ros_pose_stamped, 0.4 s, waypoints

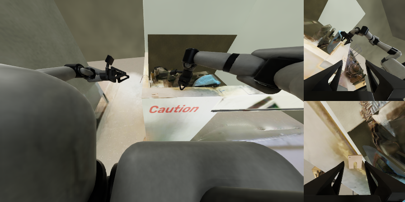R 565 -172 13, 2 -2 -100, 86 -51 3, 55. L 510 205 132, 2 -100 1, -71 -1 70, 62. Base. Camera 63 59 388, 69 -1 -73, 0 -100 1
right_pose: {position: {x: 0.5647, y: -0.1716, z: 0.0128}, orientation: {x: 0.870, y: 0.493, z: 0.005, w: 0.015}}
right_gripper: {position: 0.0550}
left_pose: {position: {x: 0.5096, y: 0.2055, z: 0.1318}, orientation: {x: 0.653, y: -0.266, z: 0.278, w: 0.652}}
left_gripper: {position: 0.0625}
base: {forward: 0.0000, left: 0.0000, turn_left: 0.000}

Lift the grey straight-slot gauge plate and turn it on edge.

right_pose: {position: {x: 0.5652, y: -0.1698, z: 0.0126}, orientation: {x: 0.871, y: 0.491, z: 0.003, w: 0.013}}
right_gripper: {position: 0.0322}
left_pose: {position: {x: 0.5098, y: 0.2055, z: 0.1320}, orientation: {x: 0.648, y: -0.269, z: 0.281, w: 0.655}}
left_gripper: {position: 0.0629}
